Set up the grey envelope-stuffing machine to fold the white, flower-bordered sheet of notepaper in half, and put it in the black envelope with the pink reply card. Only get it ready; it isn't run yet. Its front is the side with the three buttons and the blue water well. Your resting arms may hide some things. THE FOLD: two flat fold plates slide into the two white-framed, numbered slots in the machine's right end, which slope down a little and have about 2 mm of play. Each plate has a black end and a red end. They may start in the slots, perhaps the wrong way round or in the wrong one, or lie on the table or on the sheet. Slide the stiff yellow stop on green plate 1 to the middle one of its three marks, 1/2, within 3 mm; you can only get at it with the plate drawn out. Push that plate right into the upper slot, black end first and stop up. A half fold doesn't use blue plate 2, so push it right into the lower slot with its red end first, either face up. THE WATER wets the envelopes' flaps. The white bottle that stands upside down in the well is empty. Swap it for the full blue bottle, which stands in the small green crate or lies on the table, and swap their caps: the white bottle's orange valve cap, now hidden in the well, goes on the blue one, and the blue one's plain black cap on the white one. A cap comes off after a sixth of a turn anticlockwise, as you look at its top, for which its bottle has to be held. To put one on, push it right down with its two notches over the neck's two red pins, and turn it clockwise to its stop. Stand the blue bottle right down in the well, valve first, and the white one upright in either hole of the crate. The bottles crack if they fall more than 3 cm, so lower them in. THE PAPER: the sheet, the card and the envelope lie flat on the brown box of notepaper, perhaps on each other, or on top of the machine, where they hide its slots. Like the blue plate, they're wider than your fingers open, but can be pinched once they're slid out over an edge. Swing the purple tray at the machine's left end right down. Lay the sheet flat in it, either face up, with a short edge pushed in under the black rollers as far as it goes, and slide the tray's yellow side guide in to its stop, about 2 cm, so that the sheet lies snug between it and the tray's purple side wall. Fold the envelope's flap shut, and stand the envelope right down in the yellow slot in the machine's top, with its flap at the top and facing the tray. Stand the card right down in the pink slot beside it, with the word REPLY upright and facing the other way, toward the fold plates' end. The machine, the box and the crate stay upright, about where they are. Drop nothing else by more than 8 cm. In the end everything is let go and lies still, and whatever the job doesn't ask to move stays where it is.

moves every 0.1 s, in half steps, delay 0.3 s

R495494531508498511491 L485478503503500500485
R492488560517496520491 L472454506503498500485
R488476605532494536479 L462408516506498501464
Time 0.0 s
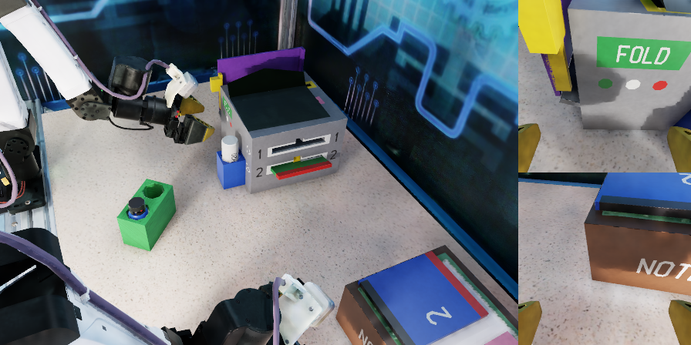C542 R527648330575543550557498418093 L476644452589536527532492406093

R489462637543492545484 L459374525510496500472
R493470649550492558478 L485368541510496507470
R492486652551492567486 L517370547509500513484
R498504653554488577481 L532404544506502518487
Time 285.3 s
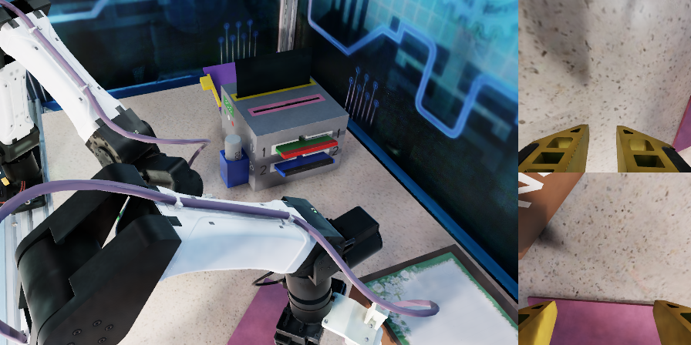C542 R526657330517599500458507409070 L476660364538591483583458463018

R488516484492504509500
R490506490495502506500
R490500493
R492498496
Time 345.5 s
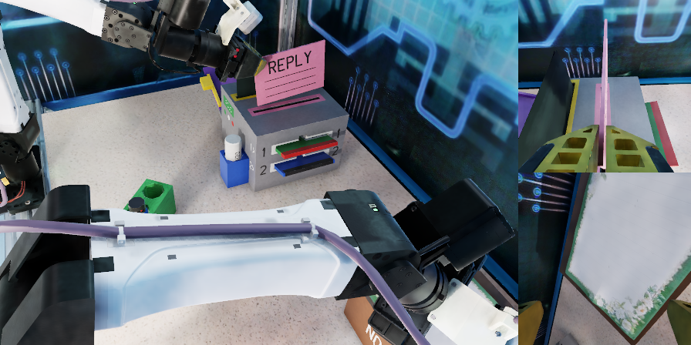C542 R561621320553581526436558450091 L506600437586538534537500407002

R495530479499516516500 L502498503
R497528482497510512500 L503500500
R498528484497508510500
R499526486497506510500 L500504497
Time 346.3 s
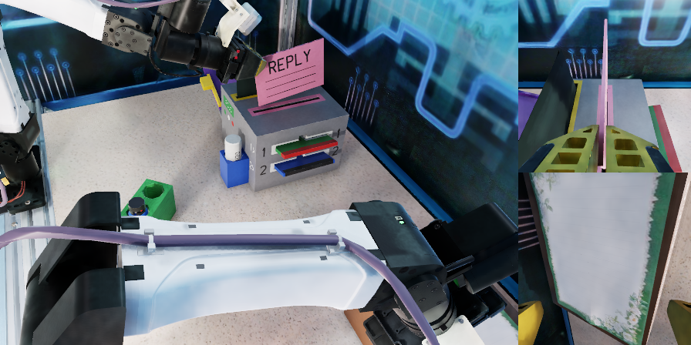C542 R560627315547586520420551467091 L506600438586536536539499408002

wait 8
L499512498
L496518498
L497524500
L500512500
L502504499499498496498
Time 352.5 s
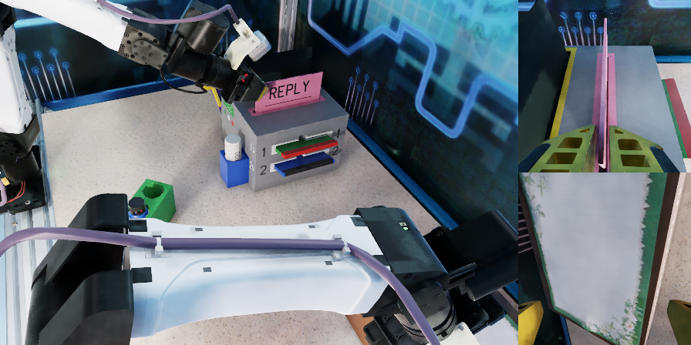C542 R560629315547586519420550467091 L507615438579551533539499408020

R506566505 L501496502
R506558505 L485480493
R505554504 L469464488
R502552503 L450442482
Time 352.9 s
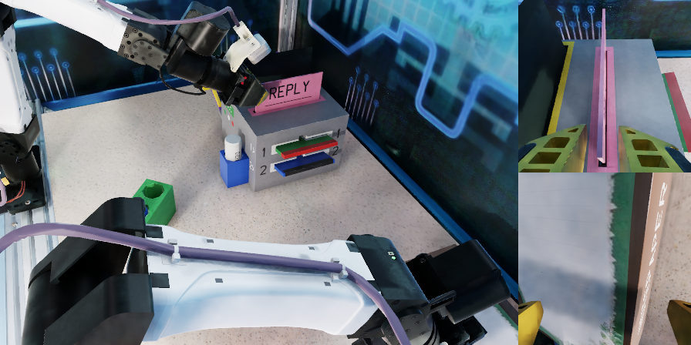C542 R558639314545587519420549467091 L506616438579552533539500408021

R500552503 L432416475501498494500
R498544501 L429404475501496492500
R500536503 L430414479502494493500
R500530503 L448448469523502498500
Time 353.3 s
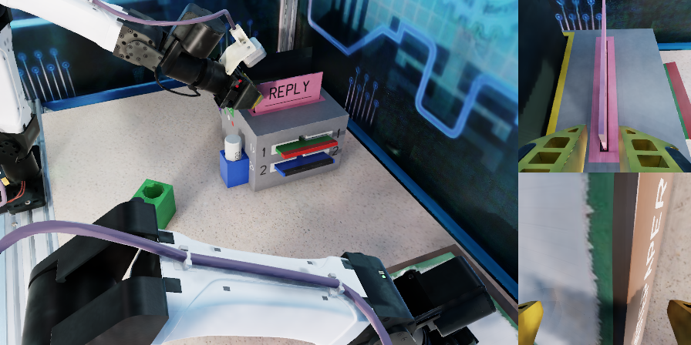C542 R558644314548586519421551467091 L502614435578553532538500407021

R497530502 L462476456543512501500
R486532498498500507500 L465490432576526502510
R478534494498500507500 L467480418599534497510
R471530491498500507500 L457454410615536488513
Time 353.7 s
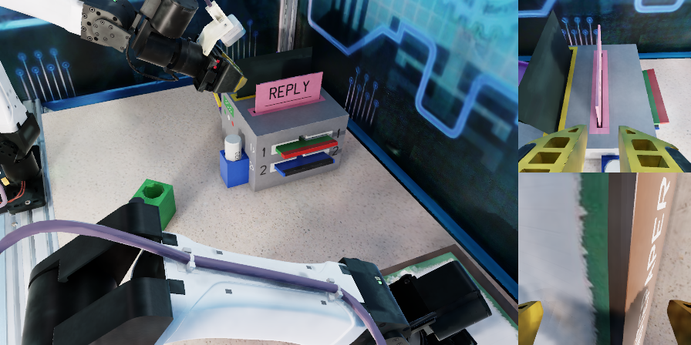C542 R559644315549585520422553467091 L494606428580550532534505406021

R462528488497500510500 L451430412622534480508
R455528486497500512500 L427422424625526478512
R451528484497500512500 L410424435627518477508
R451526481497500512500 L386434452623508482508
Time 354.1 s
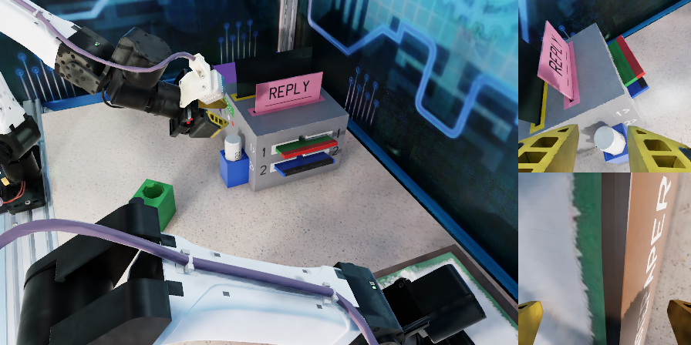C542 R558645314551583520423555468091 L486615410586540531506553415038

R451526481497500512500 L370442469620500484505
R453526483497500512500 L381446493598492488500
R453526483497500512500 L395450512579486489500
R453528483495500514500 L435446526545480490500
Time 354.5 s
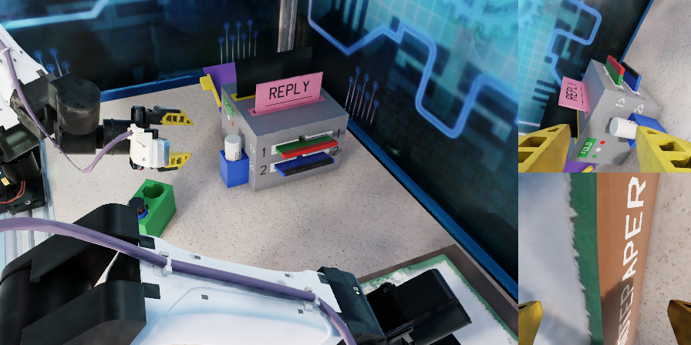C542 R554645313551583520423555468091 L470615395594517530494594466049

R453526483497500512500 L463450527521482487500
R461526487497500512500 L482454523505484489500
R467526489498500514500 L489464518497490490500
R474526492498500514500 L489472513495492494500
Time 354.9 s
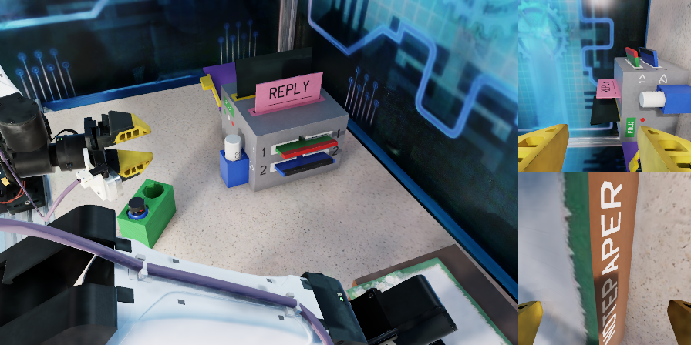C542 R550645311552583520423555468091 L458613394594504534496600501049

R475526493497500512500 L491476512494494492500
R477526492495500514500 L493480508494496495500
R477526492495500514500 L497488502496498495500
R477526492497500512500 L498496501
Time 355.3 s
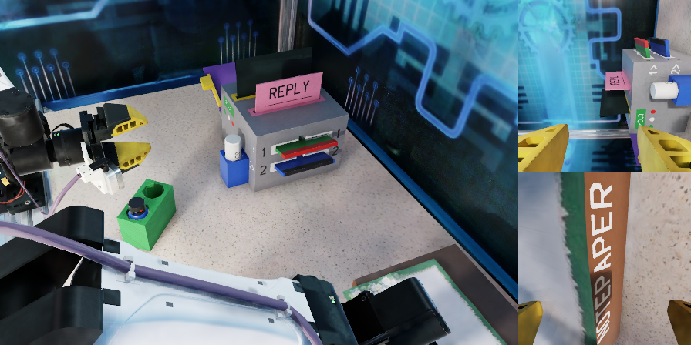C542 R549645311552583520423555468091 L457610396593501537498600501049

R478524494497500512500
R478524494497500512500
R479522495497500512500 L502504499
R479522495498500511500 L500504497
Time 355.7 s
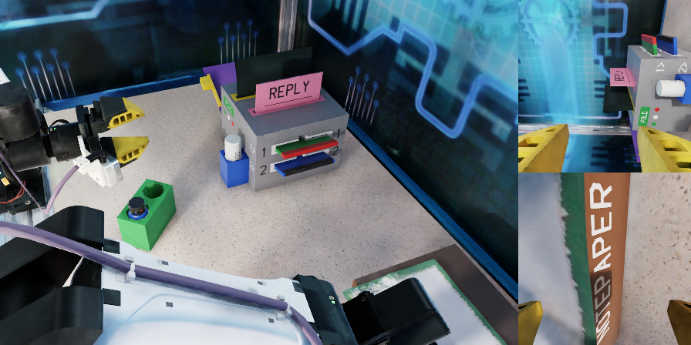C542 R549645311552583520423555468091 L456608397592499538501600499049

R479522495498500511500 L502504499
R479522495498500511500 L500504497
R482522496498500511500 L500504497
R482520496497500510500 L502504499
R482520496497500510500 L502504499
R482520496497500510500 L500504497
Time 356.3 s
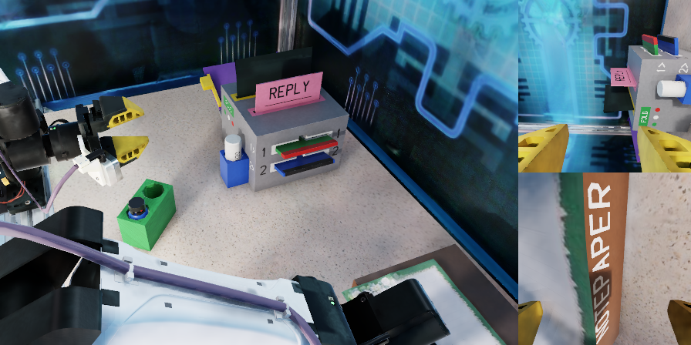C542 R549645310551583520423555468092 L456608397592499538501600499049

R483520497497500510500
R485520496497500510500
R485520496497500510500
R485520496497500510500
R485520496497500510500
R485518496497500510500
R485520496497500510500
R485520496497500510500
R478520494497500510500
R471520491497500510500
R472520493497500510500
R478520494497500510500
R490508497497500510500
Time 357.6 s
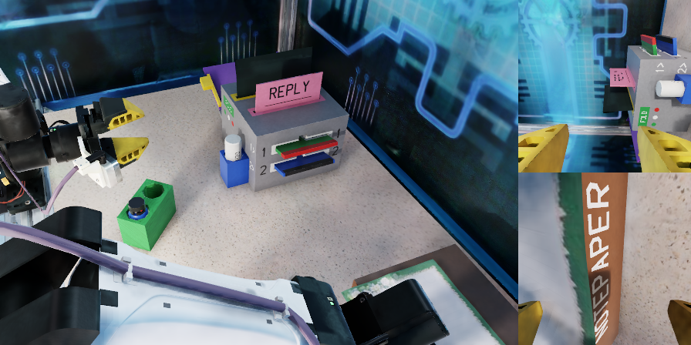C542 R548645310551583520423555468092 L456608397592500538501600500049

R496496498497500510500
R499478498497500510500
R503464500498500507500
R503440500
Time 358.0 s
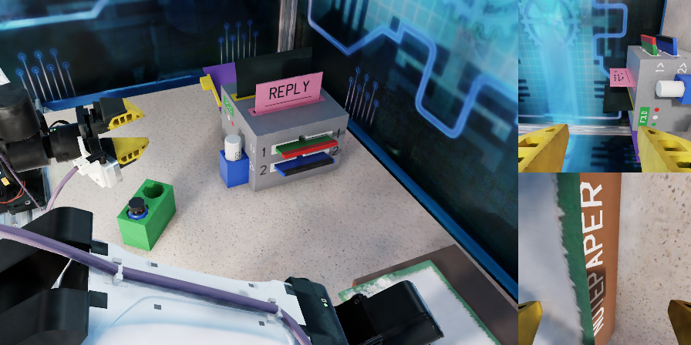C542 R547645310550584520422554468092 L456608397592500538501600500049

R507416500
R513396501503500490500
R524372502506500481500
R553366511510500466500
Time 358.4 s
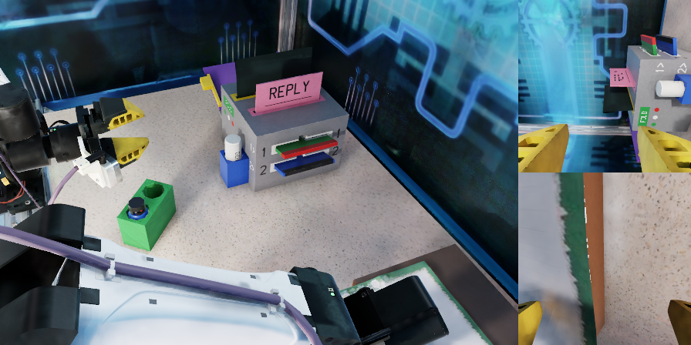C542 R541645308539590517416543466092 L456608397592500538501600500049

R566376516511500457500
R547408503520502446492
R529432489530504433492
R516446471545504412479
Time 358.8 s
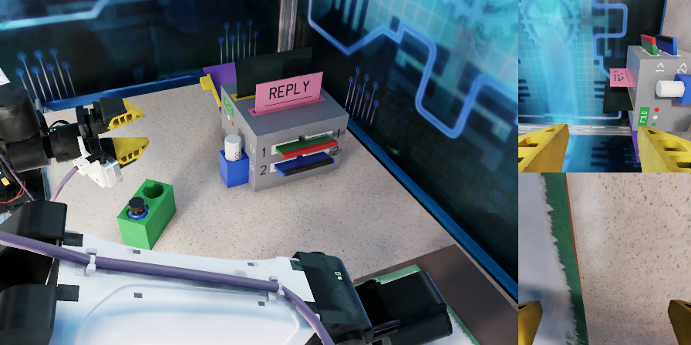C542 R535640306530594515412533465092 L456608397592500538501600500049

R535440467557504389483
R574414473559496370474
R603386479555490355483
R622358480549482343480
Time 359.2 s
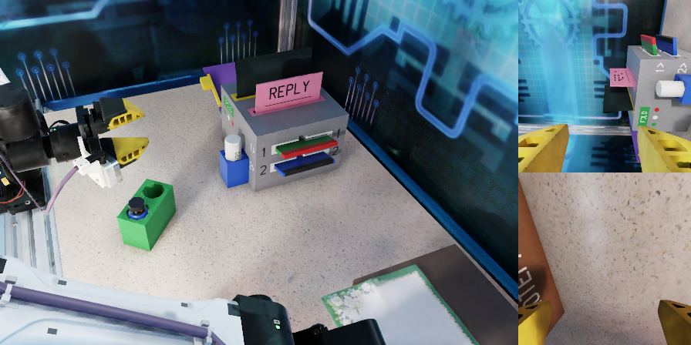C542 R519650297537590523412542477069 L456608397592500538501600500049

R620342474541478336489
R637324477532474330493
R649314477522472327500
R640344484515474345500
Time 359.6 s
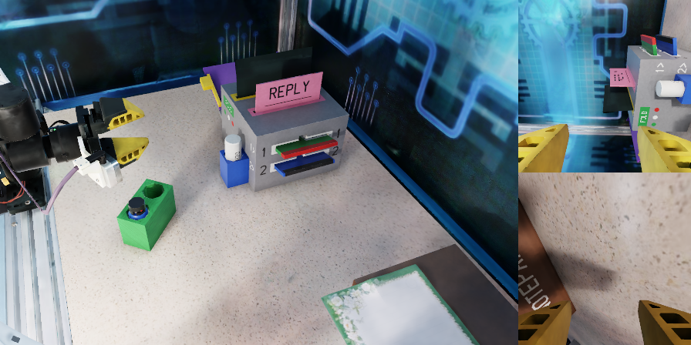C542 R522654294559572536425565491042 L456608397592500538501600500049

R627370491510478359500
R619384500507480371500
R613396509504482383500
R599392510501484393500
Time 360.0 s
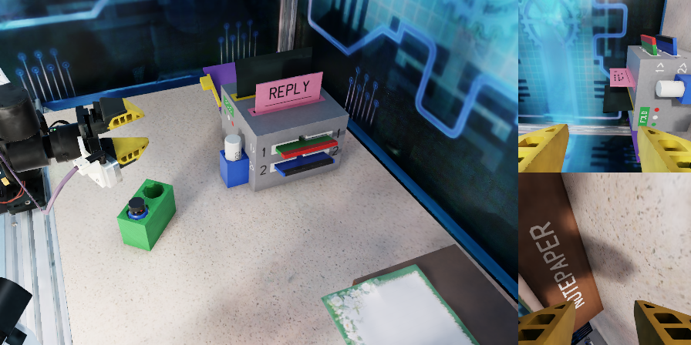C542 R531652292573553543443582495041 L456608397592500538501600500049

R586386509500488401500
R572378507498490410500
R556378506498492422500
R544382502496494436500
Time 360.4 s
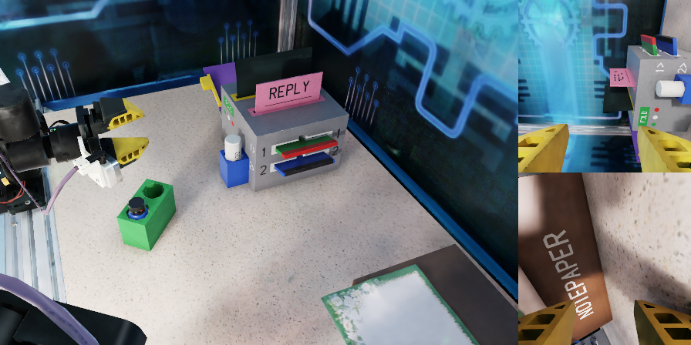C542 R538654293580538547459591496040 L456608397592500538501600500049

R538386502496496444500
R537388503497496445500
R537390503497496448500
R537392503497496448500
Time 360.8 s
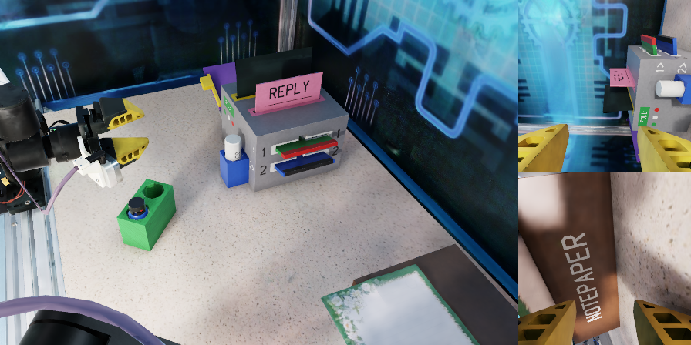C542 R540653293582530548468595496040 L456608397592500538501600500049

R536396501496496451500
R536400501495496452500
R530410500495498456500
R520426500496498464500
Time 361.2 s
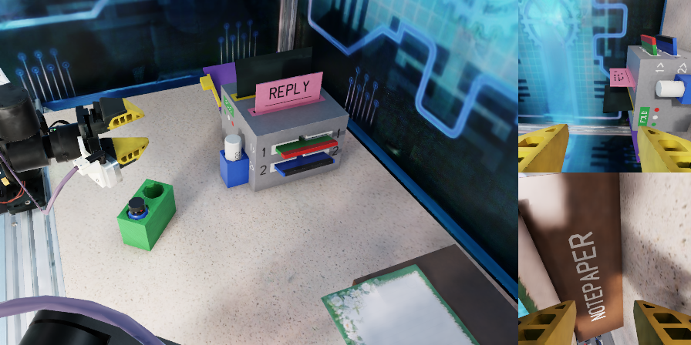C542 R541651293583526549472596497040 L456608397592500538501600500049

R513440498495500469500
R510452497497500475500
R509458498496500478500
R506468498498500484500
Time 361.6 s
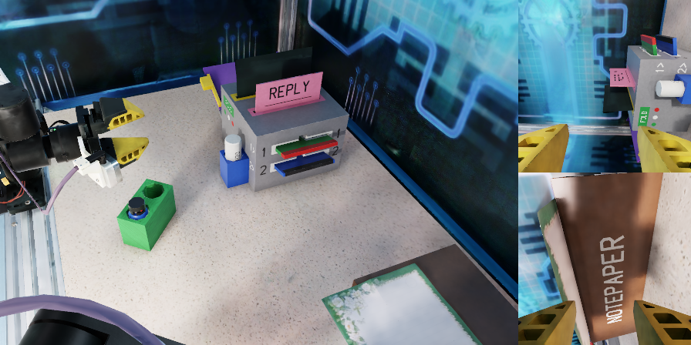C542 R544645293585518550482598496040 L456608397592500538501600500049

R502478499497500490500
R502488499498500494500
R500494500
hold
